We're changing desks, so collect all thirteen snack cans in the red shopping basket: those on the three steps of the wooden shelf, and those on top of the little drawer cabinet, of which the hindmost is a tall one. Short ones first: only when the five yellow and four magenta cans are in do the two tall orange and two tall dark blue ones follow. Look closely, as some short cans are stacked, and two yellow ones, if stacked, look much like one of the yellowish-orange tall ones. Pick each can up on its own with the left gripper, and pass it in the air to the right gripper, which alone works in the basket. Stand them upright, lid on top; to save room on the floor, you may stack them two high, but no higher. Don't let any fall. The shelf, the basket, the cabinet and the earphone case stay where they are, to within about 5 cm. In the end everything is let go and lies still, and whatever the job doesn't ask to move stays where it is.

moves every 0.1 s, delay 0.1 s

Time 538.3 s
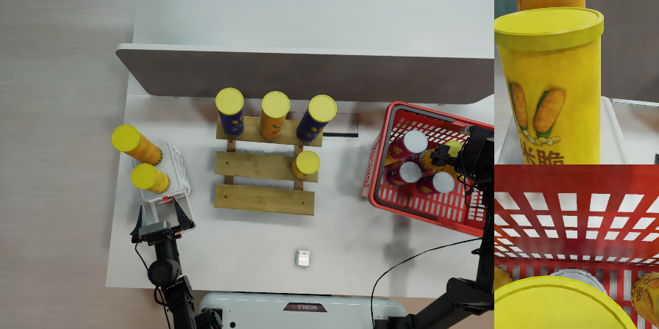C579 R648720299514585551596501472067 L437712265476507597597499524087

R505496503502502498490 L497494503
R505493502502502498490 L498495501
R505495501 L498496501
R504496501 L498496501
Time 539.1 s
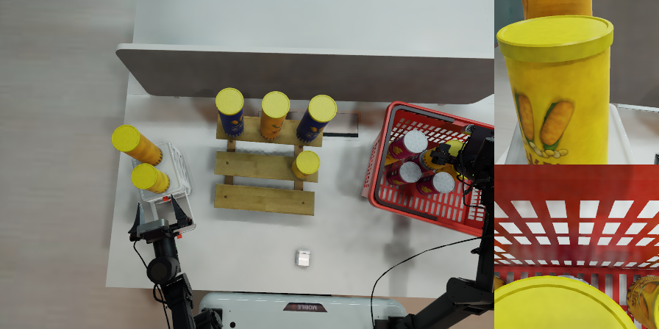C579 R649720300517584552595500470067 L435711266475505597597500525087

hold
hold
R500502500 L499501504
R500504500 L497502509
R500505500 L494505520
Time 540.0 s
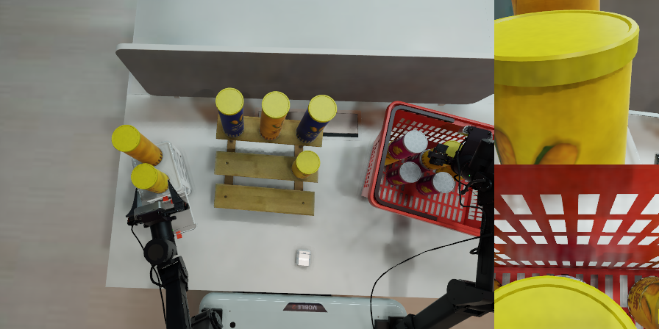C579 R649723300517583552595499470067 L431714280475506597597500525087

R500502499 L496503515
R499502499 L499500507
R499502499 L500500503
R500502499
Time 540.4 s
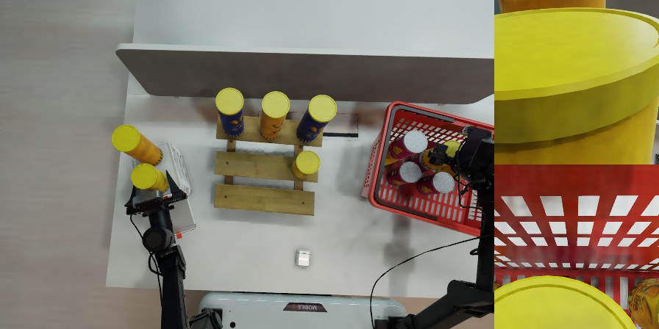C579 R649723300517583553595499470067 L430715284474505597597500526087

R500502499
R499502499
R500501499
R500501499
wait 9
R499501499500499500522 L500500500500500500460
R499501499500499500522 L500500499500500500460
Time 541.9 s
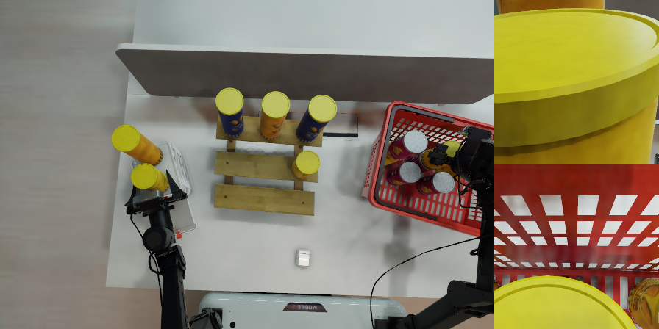C579 R649723300517583553595499470068 L430715284475505597597500525080

R500500500500500500518 L500500499500500500460
R501496503 L500500500500500500460
R500496503 L500500500500500500460
R500498502 L500500500500500500460
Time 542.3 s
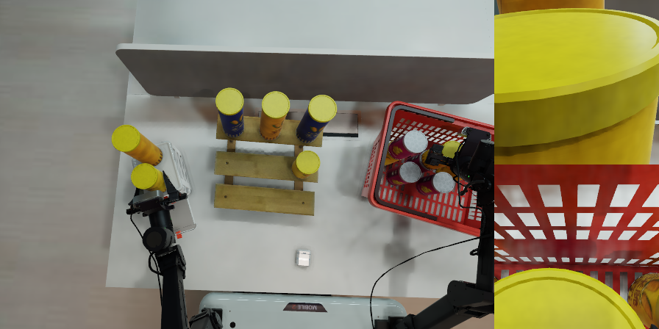C579 R649724299517584551595499470087 L430715284475505597597500526067

R500498502
hold
hold
R499495499 L501495499
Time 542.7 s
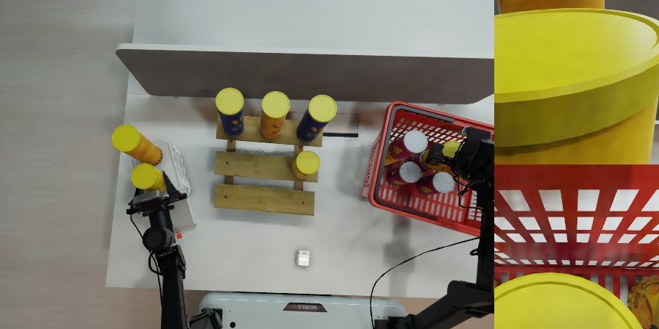C579 R649724299517584552595499470087 L430715284475505597597500526067

R499491497 L502491498
R497483490499498500500 L509487495500504500490
R495478484498496501500 L516483493501506500490
R489474472496492501500 L532482487502513501490
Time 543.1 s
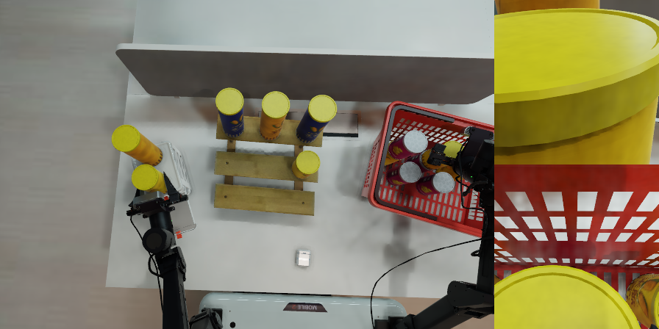C579 R649720298517584552596499471087 L432713283476506597597500524067

R485475462495489501500 L545487482501517500490
R476475452493482501500 L559491476500524500490
R468476447492476502500 L567493472500527501490
R459479446492471502500 L572497470501529501490
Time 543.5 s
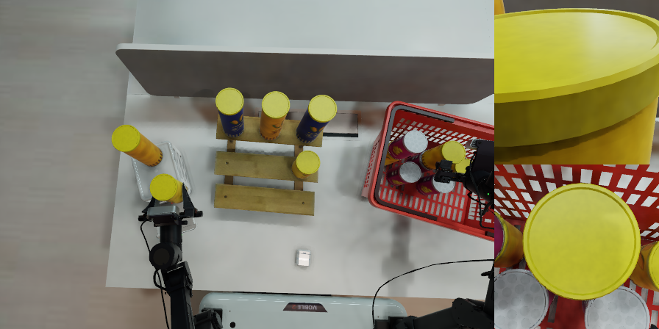C579 R642709284507586551599499487087 L450708275499505600600499501067

R453482448493468502500 L573499469501530500490
R449486451495466502500 L571501467501530500490
R448488452496465502500 L570501465501531501490
R449491454497465502500 L570502464501531501490
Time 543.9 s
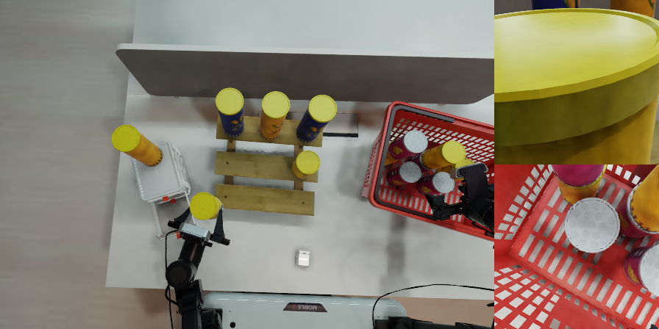C579 R623699264484589544595502530087 L480707261541503591591498459067

R449493454498465502500 L570502463501531501490
R450495456499465503500 L568503462501531501490
R450496457500465504500 L567503461501531501490
R450497459501465504500 L566502460501532501490
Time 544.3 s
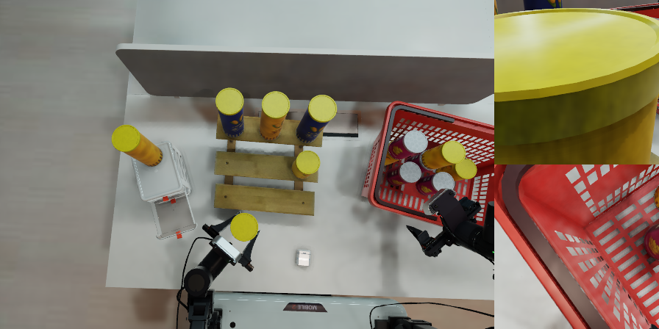C579 R604696248465588533573503568087 L507708246574502567567499426067

R450498460501466505500 L565501460502532501490
R449498460502466506500 L566500461502531501490
R448499460502466507500 L566496462503530500490
R445500464502467508500 L564494469503527500490
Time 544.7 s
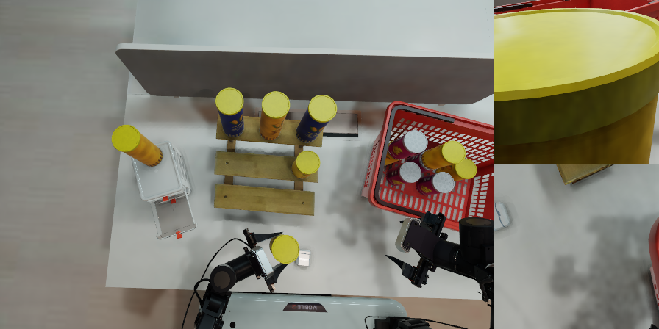C579 R588695236451585521543503590087 L529711233593504536536497407067

R442500467502468509500 L563493475502525500490
R444503474502474508500 L553493483502519500490
R447505480501479507500 L544495489502513499490
R454508488500488505500 L530496495502507499490
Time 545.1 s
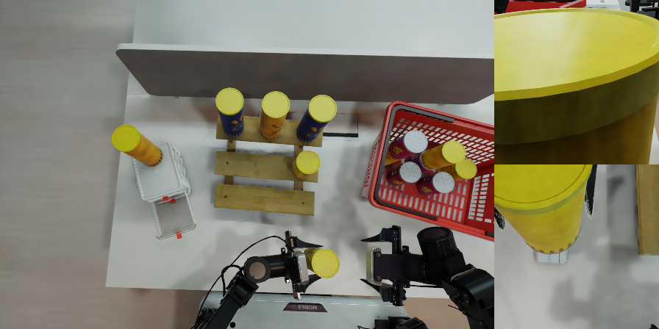C579 R567695225439579503506500600087 L552711224600506507508497400067

R460510493499494503500 L519496499502503499490
R472509497498499502500 L509495501
R482508499 L504495501
R492506500 L501495501
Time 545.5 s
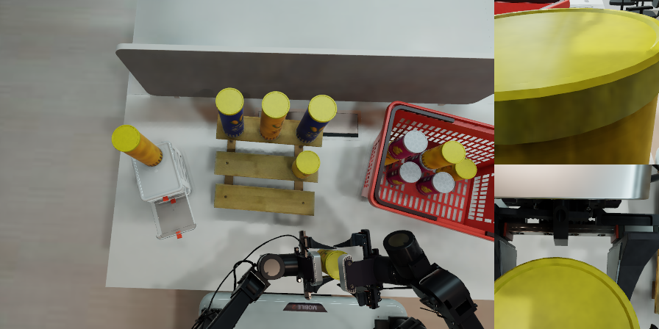C579 R553698222436577499498499600087 L559711223600506503503496400067

R497504500 L501495501
R499504499 L501495501
R499503499 L501495501
R499503499 L501497500
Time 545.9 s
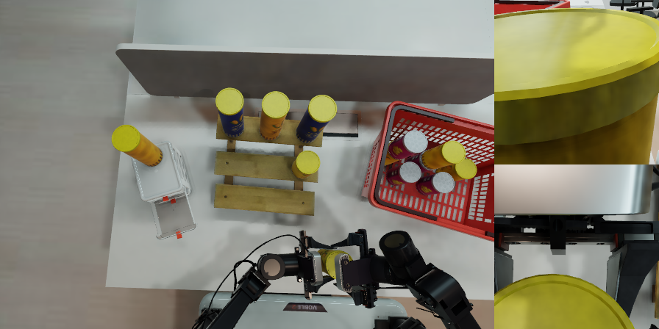C579 R552698223436577499498499600087 L559710223600505503503497400067

R499503499
R500502499
hold
hold
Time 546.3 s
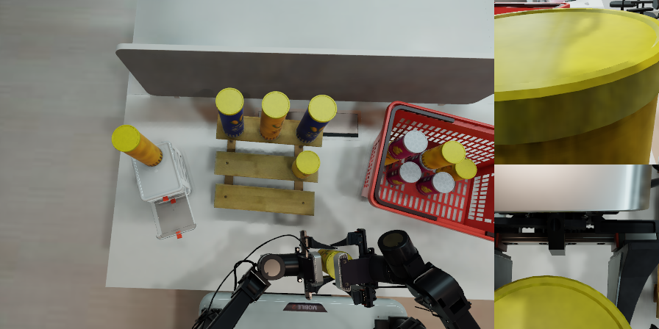C579 R552699223436577499498500600087 L559710223600505503503498400067

hold
hold
hold
hold
R500500500500500500460
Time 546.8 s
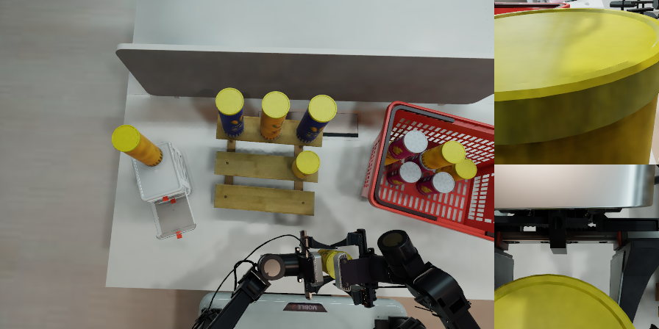C579 R552699222437577498498501600087 L559710223600505503503498400067

R500500500500499500460
R500500500500500500460
R500500500500500500460
R500500500500500500460
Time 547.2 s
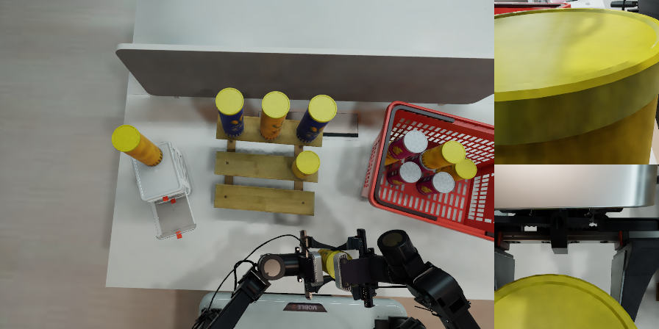C579 R552699222437577498498501600067 L559710223600505503503498400067

R500499500500500500460
R500500500
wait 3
L500500499500500500522
L500500500500500500522
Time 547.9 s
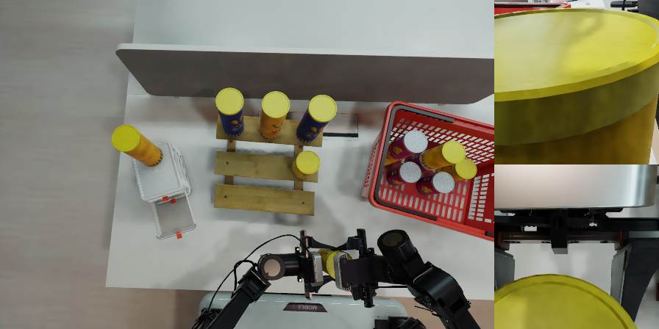C579 R552699222437577498498501600067 L559710223600505503503498400069

L500500500500500500518
hold
L499502500
L499502500
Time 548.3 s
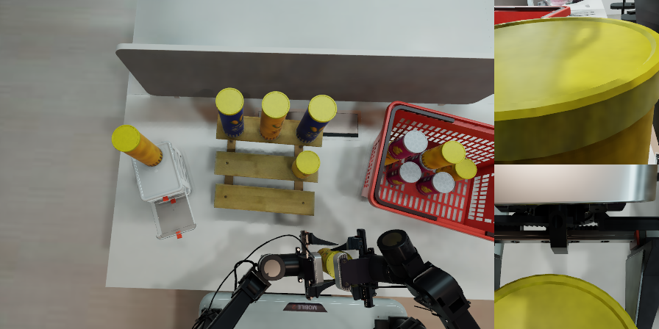C579 R552699222437577498498501600067 L559709223600504503503499400087

L499502500
L499502500
hold
R504496500 L496501500
R509494501 L493501500
R521487502500504500490 L485500500
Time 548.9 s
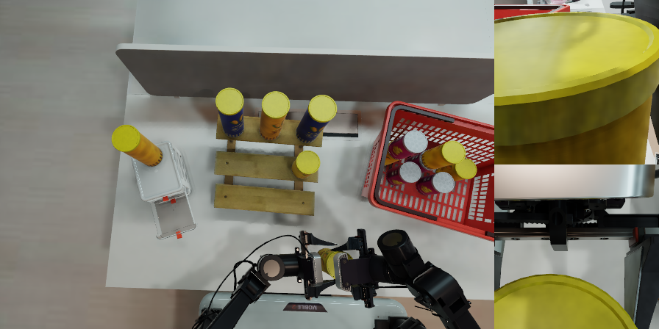C579 R553699223437578498499501600067 L558709222600505503503499400087

R530481503499508500490 L478500500
R543473506499517500490 L471500500500499500500
R550470508498524500490 L467501501500498500500
R556469515500530501490 L468503506500495500500
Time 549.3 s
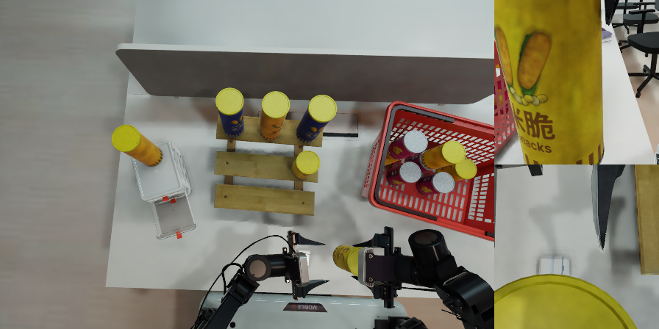C579 R568689226438578511520502598067 L547709223600504505505499400087

R558470522502533501490 L472506511500492500500
R560471530504534500490 L477509522499487501500
R560472534505533500490 L480509530500484501500
R561478538505532500490 L484510542500479500500
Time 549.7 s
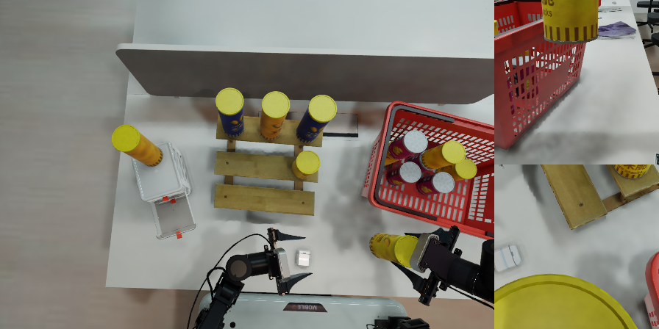C579 R588678235446575537555498584067 L538711229599505516516498401087

R562482540504532501490 L487512551500475500500
R563488542504531500490 L490514557500472500500
R564492544504529500490 L491513560500471500500
R564501544502527499490 L493510562501471499500
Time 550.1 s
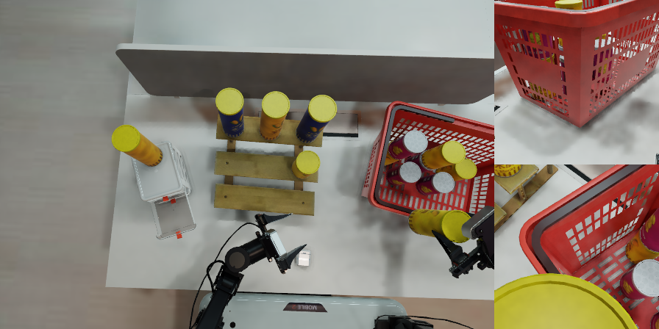C579 R612672250466573559584495555067 L534718247589507545546499411087

R564508543501526499490 L494509561502471499500
R562516541499525499490 L495508554502474498500
R562521541498525499490 L496507549502477498500
R561527539498524499490 L500504538502484498500
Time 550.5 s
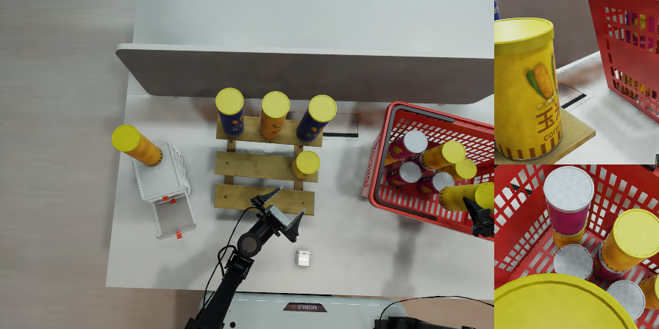C579 R636678266486574566597496525067 L533723269569508572572500431087

R560531538498524499490 L502503530502489498500
R558534537498523500490 L503501520502494498500
R557537537499523500490 L504500512501497498500
R553536535501521500490 L502497506
